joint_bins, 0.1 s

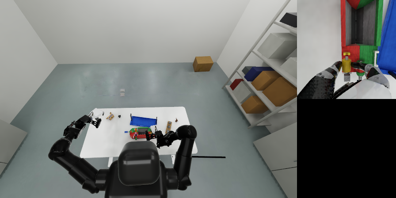R joints 114 -19 -40 119 -37 -32 -44, 375 -100 111, 2 26 -97, 100 2 3, 15, tips -1 129 191, -1 166 211, -15 121 160, -37 126 155, -59 132 151. L joints -99 58 37 -68 82 5 -18, 512 374 185, 19 -9 -98, 89 -41 21, 32, tips 6 103 200, 7 169 213, 18 115 159, 40 119 155, 62 123 151. Camera -51 -45 1141, 63 -3 -77, -3 -100 2

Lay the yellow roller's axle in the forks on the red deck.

130 136 123 124 135 126 134 0 128 128 128 128 128 128 128 128 128 128 128 128 128 128 128 128 128 128 128 128 128 128 89 128 128 128 128 128 128 128 128 128 128 128 128 128 128 128
